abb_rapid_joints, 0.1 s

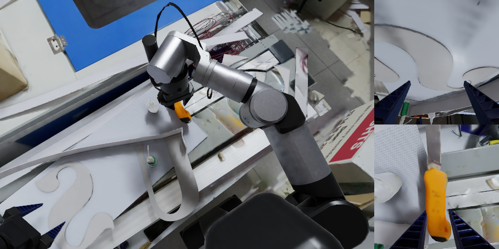R joints -108 -32 79 -40 -104 96 -50, 485 -112 55, -1 0 -100, -13 -99 0, 41. L joints 47 124 26 -72 159 69 4, 382 433 56, 18 -38 -91, 91 41 1, 97. Camera 214 23 784, 25 -16 -95, -53 -85 0
T_ROB_R: MoveAbsJ [-107.8,-32.4,79.0,-39.8,-104.4,96.0,-49.7], vmax, fine, tool0;
T_ROB_R: g_MoveTo 40.8;
T_ROB_L: MoveAbsJ [46.9,124.4,26.4,-71.6,158.7,68.8,4.3], vmax, fine, tool0;
T_ROB_L: g_MoveTo 97.2;

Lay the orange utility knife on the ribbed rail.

T_ROB_R: MoveAbsJ [-105.9,-42.6,78.6,-57.8,-105.5,93.6,-35.0], vmax, fine, tool0;
T_ROB_R: g_MoveTo 0.0;
T_ROB_L: MoveAbsJ [39.5,125.1,25.7,-72.9,150.9,72.5,2.1], vmax, fine, tool0;
T_ROB_L: g_MoveTo 98.1;
